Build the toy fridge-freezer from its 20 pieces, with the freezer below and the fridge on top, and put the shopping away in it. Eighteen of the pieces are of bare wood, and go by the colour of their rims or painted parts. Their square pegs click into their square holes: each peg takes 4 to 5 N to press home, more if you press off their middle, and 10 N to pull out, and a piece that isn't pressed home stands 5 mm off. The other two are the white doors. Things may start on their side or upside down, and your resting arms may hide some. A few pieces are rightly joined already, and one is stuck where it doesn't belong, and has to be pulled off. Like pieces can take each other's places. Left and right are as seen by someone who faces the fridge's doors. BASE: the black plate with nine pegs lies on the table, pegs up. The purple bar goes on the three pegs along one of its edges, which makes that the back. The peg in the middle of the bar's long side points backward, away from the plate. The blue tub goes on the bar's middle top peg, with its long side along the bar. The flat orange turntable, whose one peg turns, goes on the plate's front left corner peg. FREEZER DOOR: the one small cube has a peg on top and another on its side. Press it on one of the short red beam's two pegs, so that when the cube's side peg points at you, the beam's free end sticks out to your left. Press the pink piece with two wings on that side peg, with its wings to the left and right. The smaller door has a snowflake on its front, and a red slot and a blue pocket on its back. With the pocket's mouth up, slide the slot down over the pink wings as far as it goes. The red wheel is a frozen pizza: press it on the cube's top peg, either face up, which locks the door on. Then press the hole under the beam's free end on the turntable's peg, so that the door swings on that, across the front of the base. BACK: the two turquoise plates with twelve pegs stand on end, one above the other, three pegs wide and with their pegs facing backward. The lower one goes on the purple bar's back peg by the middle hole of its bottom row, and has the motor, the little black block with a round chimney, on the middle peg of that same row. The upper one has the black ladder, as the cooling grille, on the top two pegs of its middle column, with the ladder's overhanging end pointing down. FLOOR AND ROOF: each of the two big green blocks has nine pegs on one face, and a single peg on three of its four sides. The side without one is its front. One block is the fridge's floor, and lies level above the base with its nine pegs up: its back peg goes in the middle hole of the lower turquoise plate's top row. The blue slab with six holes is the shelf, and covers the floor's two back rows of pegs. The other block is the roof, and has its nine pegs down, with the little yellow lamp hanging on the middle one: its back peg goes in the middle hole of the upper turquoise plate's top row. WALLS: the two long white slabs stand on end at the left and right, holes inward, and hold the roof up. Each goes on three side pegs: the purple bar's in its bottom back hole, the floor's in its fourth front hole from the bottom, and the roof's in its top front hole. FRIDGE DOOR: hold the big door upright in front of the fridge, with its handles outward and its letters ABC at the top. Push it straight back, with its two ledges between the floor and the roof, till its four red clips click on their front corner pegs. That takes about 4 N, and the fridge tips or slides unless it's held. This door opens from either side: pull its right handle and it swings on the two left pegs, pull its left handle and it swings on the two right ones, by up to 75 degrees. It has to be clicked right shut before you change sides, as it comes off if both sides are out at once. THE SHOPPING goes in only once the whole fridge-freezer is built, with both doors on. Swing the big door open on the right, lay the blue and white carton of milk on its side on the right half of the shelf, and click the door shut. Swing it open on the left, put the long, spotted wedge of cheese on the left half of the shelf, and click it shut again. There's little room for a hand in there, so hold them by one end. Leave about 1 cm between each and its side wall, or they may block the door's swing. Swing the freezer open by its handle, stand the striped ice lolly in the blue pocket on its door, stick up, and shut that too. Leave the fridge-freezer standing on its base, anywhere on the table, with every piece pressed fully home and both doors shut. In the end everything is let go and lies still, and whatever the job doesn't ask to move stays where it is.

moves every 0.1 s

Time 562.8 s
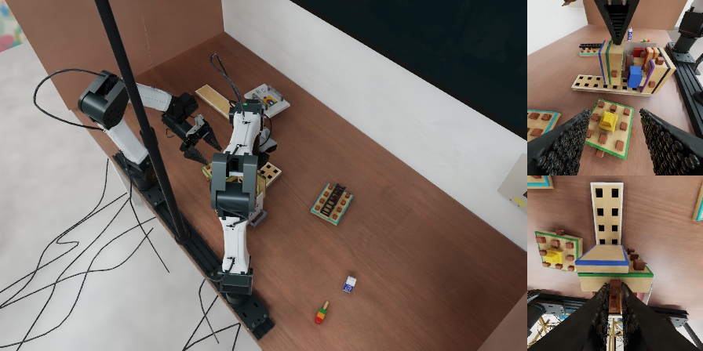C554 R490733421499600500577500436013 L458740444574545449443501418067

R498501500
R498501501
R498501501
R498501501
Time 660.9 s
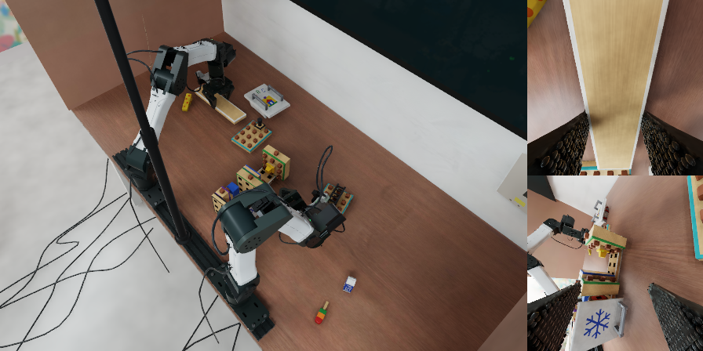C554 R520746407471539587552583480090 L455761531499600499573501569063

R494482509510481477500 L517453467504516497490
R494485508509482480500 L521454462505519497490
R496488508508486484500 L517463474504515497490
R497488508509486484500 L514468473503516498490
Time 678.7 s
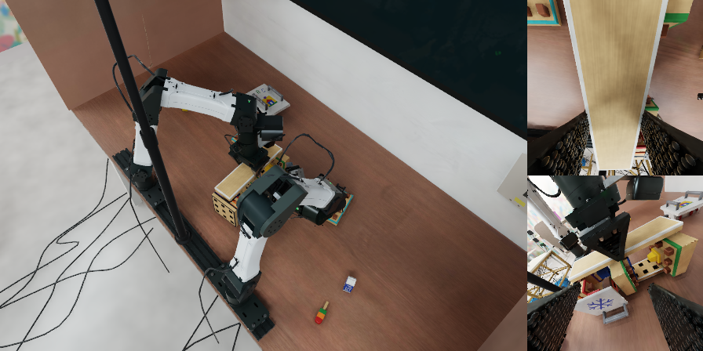C554 R505733410432531567573540556090 L489736428502600500577498436063

L487526504500500509490
L485529504500500511490
L484532504500499512490
L483533505501499513490
L482536506501499514490
L482536506501500514490
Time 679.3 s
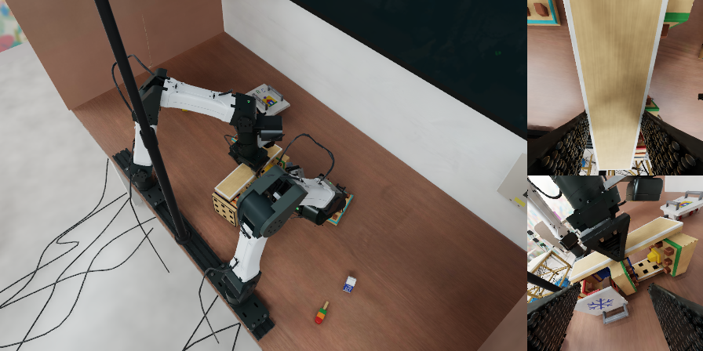C554 R505733410432531567573540556090 L489736428503600500577498436063

L482535506501500514490
L482534506501500514490
L482534506501499513490
L489521505501499508490
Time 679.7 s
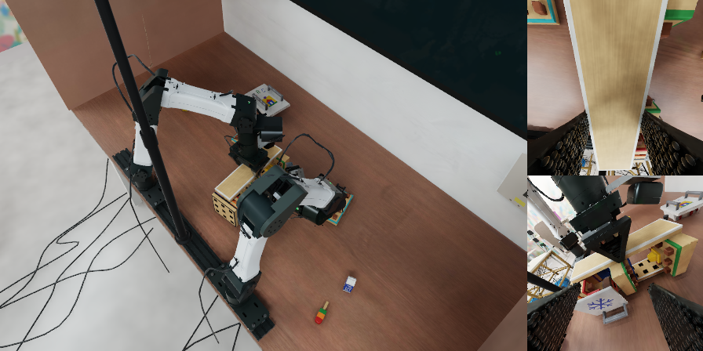C554 R505733410432531567573540556090 L489737428503600500577498436064

L494511503500500505490
L497504503500500502490
L500499503500500500490
L500500503
L500500503
L499500503
L499500503
L499500503
L499500503
L499500503
L500500503
L500500502
L500500502
L500500502
L500500502
L500500502
L500500502
L500500502
L500498502500500500522
L500495503500500500522
L500495502500500500518
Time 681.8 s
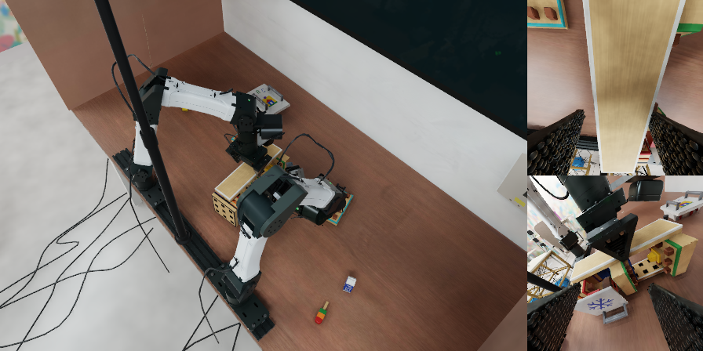C554 R505733410432531567573540556090 L488737431502600502578500438084

L503496493
L503496491498502499500
L503496491498502499500
L503496491498502499500
L503496491498502499500
L503496491498502499500
L503496491498502499500
L503496492498502499500
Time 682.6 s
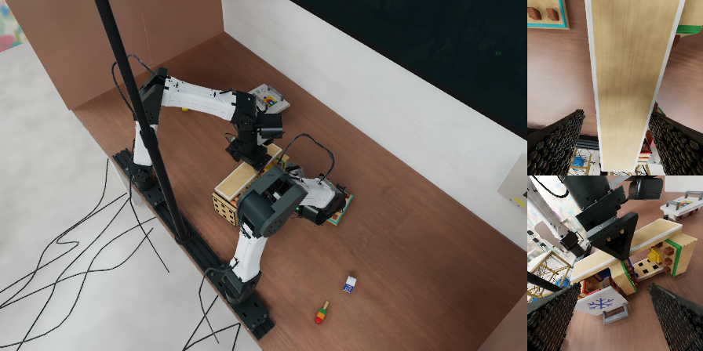C554 R505733410432531567573540556090 L488737431501600502578500438084

L503497493
L503499494
L503499494
L503499494
L503499494
L503500494
L502500493
L502500494
L502500494
L502500494
L502500494
L502500494
L502500494
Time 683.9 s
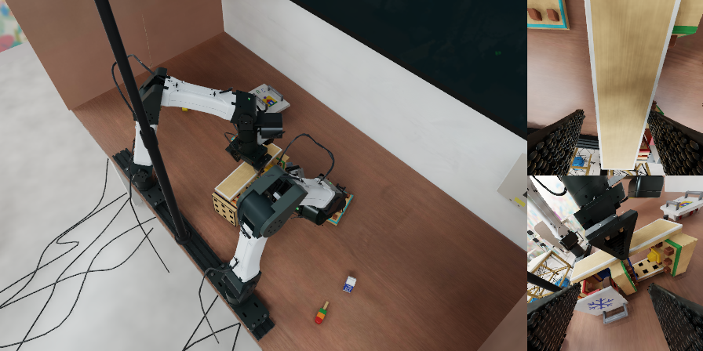C554 R505733410432531567573540556090 L488736431502600502578500438084

L502500494
L501500496
L501500498
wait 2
L501490498
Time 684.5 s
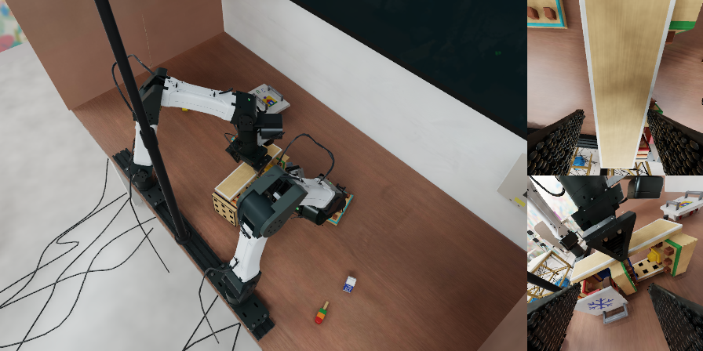C554 R505733410432531567573540556090 L488736430502600501578499437084

L500479497499500499500
L501472499499499498500
L500471501499497497500
L499473511497490497500
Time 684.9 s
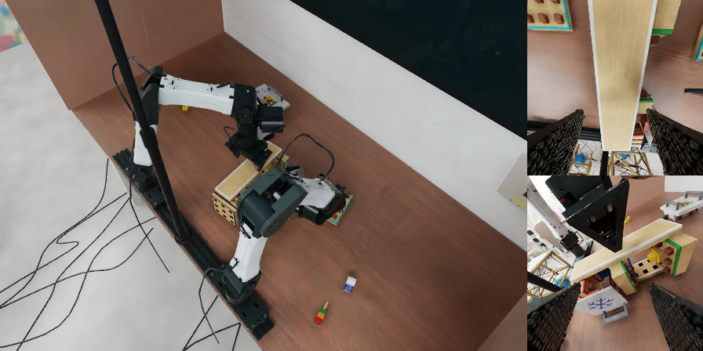C554 R505733410432531567573540556090 L488729430501600500578499437084

L498475520496482497500
L497480528495476497500
L497485531495472497500
L495490529495472497500
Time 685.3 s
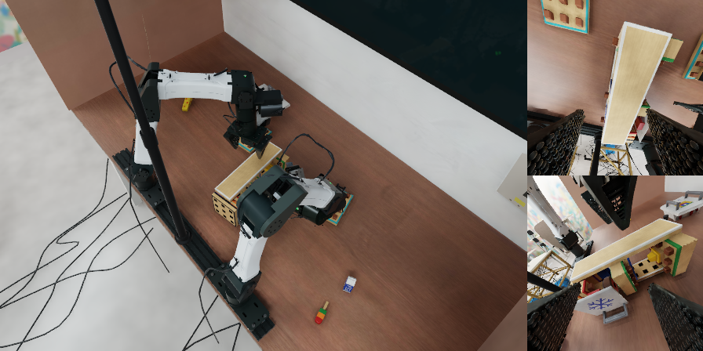C554 R505733410432531567573540556090 L488724438502600496589496454084

L494493528495472498500
L492497527494472499493
L491501528494471500493
L491505528494471501493
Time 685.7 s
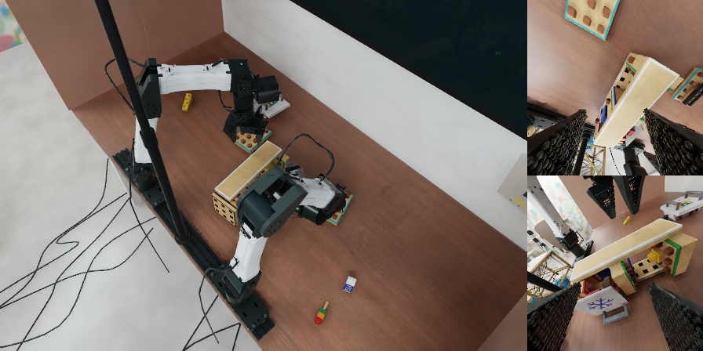C554 R505733410432531567573540556090 L486724447504600492598494479077

L491509528494471502500
L492513528493471501494
L492516528493471502500
L491519527492471503494
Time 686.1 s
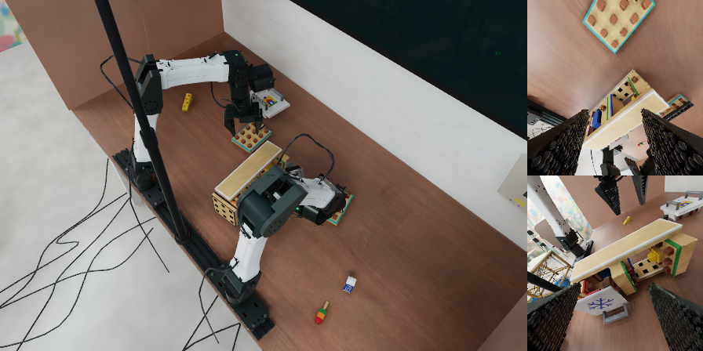C554 R505733410432531567573540556090 L485725456508599490600492503071

L492522527492471503500
L492527527492471503494
L491530527491471504495
L490531526491471504493
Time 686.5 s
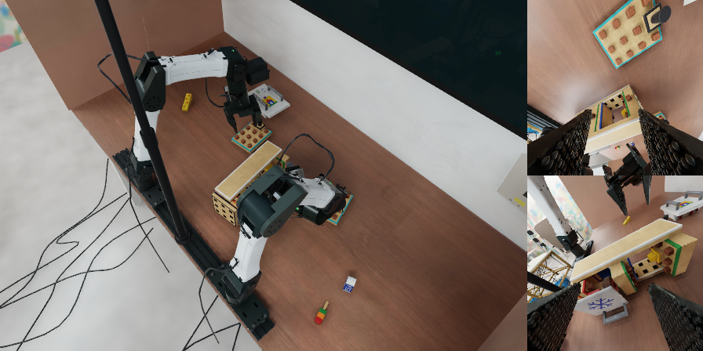C554 R505733410432531567573540556090 L485729467514598488594491533062

L490532526491471504495
L490534525491471504495
L490535525490471503500
L490528516492478504500
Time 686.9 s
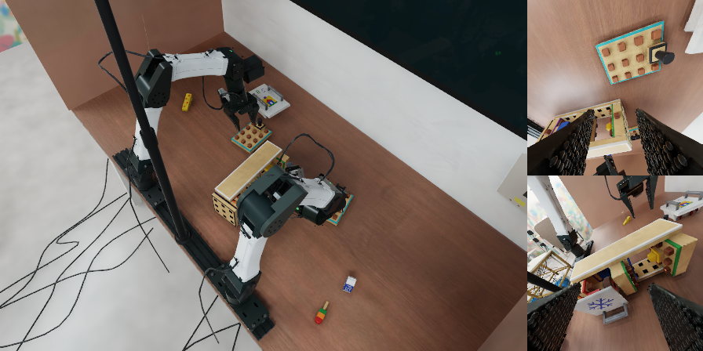C554 R505733410432531567573540556090 L484736477518598487582493557056

L490528512492481504500
L492528510493483503500
L491531511493483503500
L490530510493484504500
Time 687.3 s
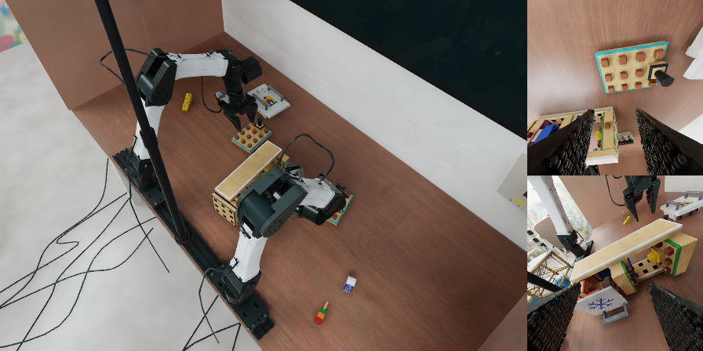C554 R505733410432531567573540556090 L484742482520597486573494568056

L491523505494488504500
L493521502495491503500
L495521500495493502500
L495522500495494503500
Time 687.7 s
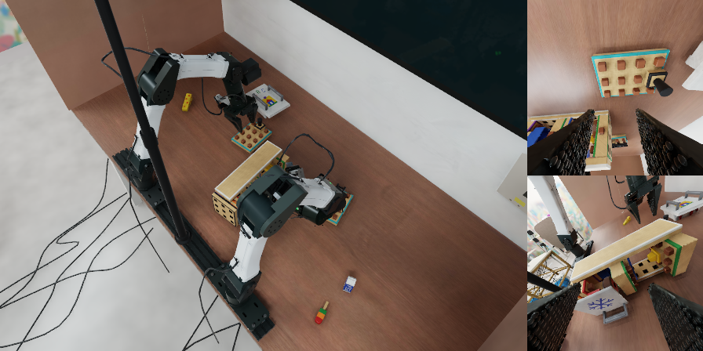C554 R505733410432531567573540556090 L484745483521597486569495572056

L495522499495494503500
L495522499496494503500
L496521499496495502500
L494520498496495503500
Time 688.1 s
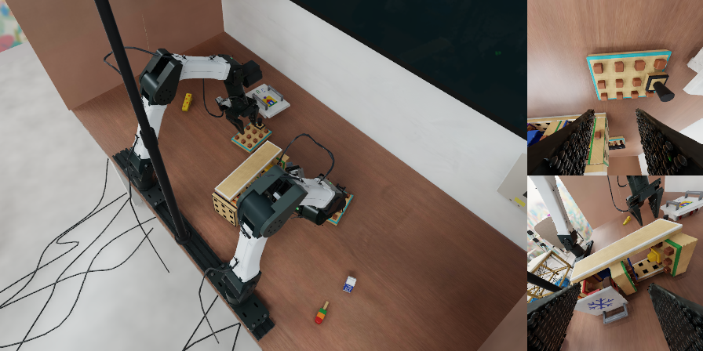C554 R505733410432531567573540556090 L485747484522597487568494573056

L493518497496496503500
L492515497496496503500
L492514497496496503500
L492514497496496503500
L493514497496496503500
L493513497496496503500
L493513497496496503500
L493513497496497503500
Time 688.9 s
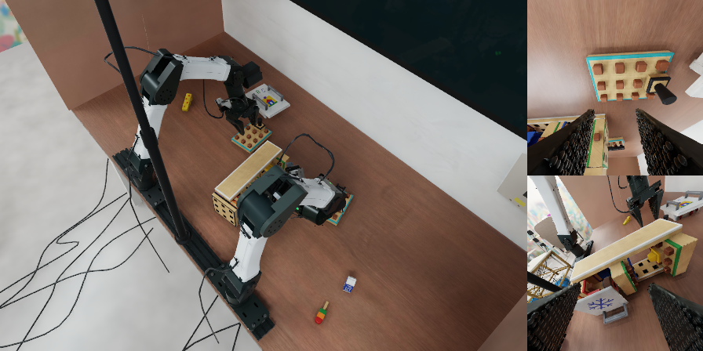C554 R505733410432531567573540556090 L485748484522597487567495574056

L493513497496497503500
L493513497496497503500
L493513497496497503500
L493513497496497503500
L493513497496497503500
L493511498497497503500
L495507500498497502500
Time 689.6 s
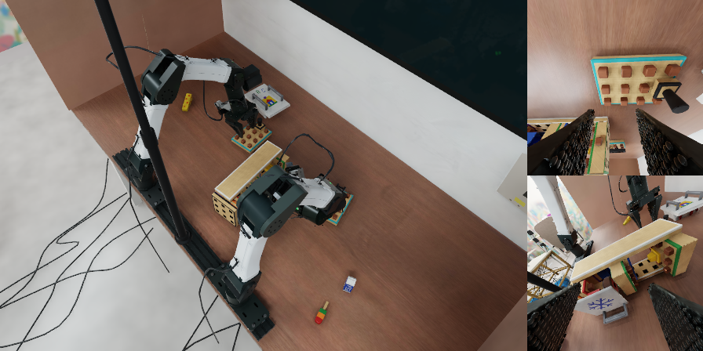C554 R505733410432531567573540556090 L484751483520597484566498575056

L497503501
L498501501
L498501501
L499501502
L499501502
L499501502
L499501502
L499501502
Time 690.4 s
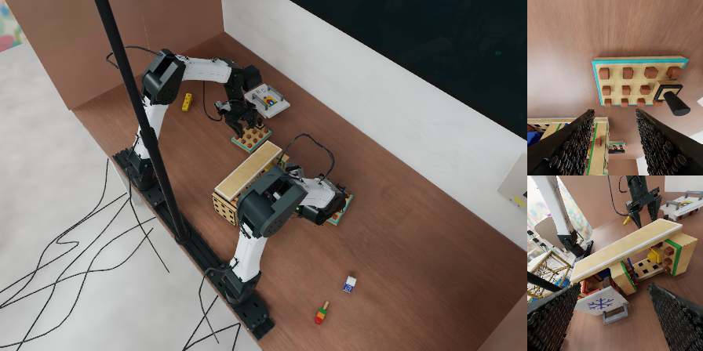C554 R505733410432531567573540556090 L484751483520597484566499576056

hold
hold
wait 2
L498502502
L496503504501499500500
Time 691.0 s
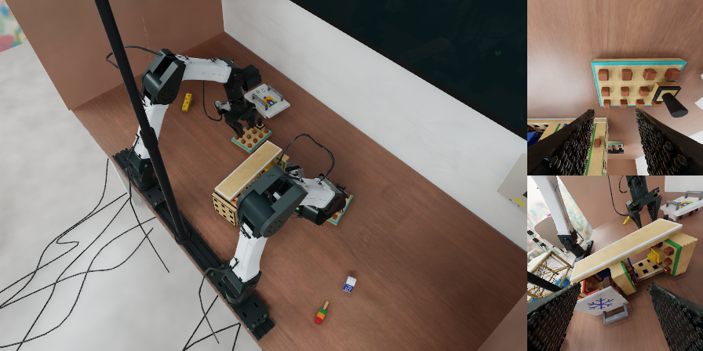C554 R505733410432531567573540556090 L484751484520597484565499576056

L495505505500498500500
L495504503
L496504503
L496505503500499500500
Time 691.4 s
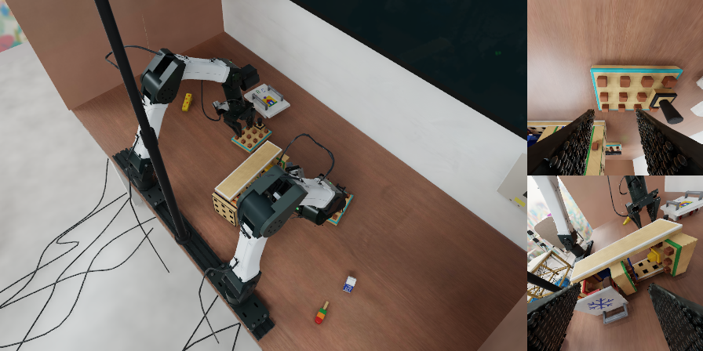C554 R505733410432531567573540556090 L482753485521597485563498578056

L496506502
L497504500
L498502499
hold
